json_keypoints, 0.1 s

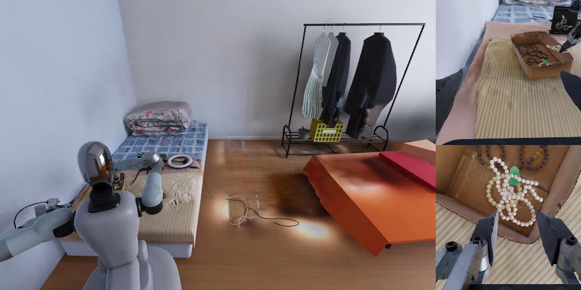R 660 77 109, 41 17 -90, 39 -92 0, 37. L 424 342 248, 93 -23 -28, -24 -97 -2, 92. Camera -924 -256 1275, 82 -29 -49, -33 -94 0
{"right": {"points": [610.7, 56.3, 216.4, 648.7, 102.9, 108.7, 670.5, 50.5, 108.7]}, "left": {"points": [311.7, 369.2, 281.0, 410.1, 287.6, 246.8, 437.2, 396.0, 248.5]}}

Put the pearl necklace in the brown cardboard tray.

{"right": {"points": [624.9, 71.1, 192.8, 669.2, 100.8, 84.8, 677.1, 82.4, 84.9]}, "left": {"points": [311.7, 369.3, 280.8, 410.1, 287.4, 246.6, 437.2, 396.2, 248.2]}}
